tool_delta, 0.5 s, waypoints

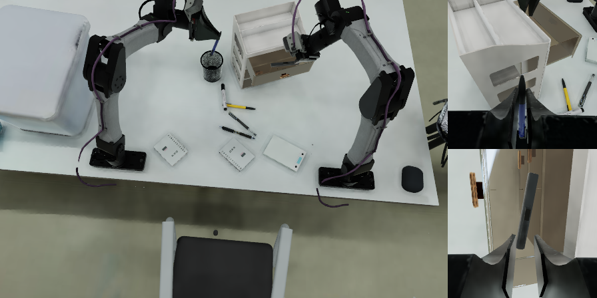R 268 839 656, -60 80 6, -28 -28 92, 22. L -11 793 717, 98 8 -18, -18 3 -98, 8. Camera 1036, 2 94 35, 100 -2 0

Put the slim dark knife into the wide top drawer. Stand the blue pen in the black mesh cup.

R562497458484486525501 L406502507500499498492
